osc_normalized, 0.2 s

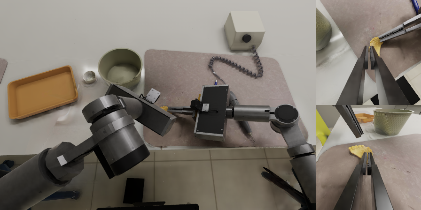R 489 -101 24, 26 85 -45, 96 -29 0, 3. L 481 -47 55, 37 -25 -89, -57 -82 0, 4. Camera 269 -41 555, 41 -3 -91, -4 -100 1

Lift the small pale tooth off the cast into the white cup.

[0.000, 0.000, 0.000, 0.000, 0.000, 0.000, 0.97, -0.013, 0.000, 0.010, 0.000, 0.000, 0.000, 0.96]
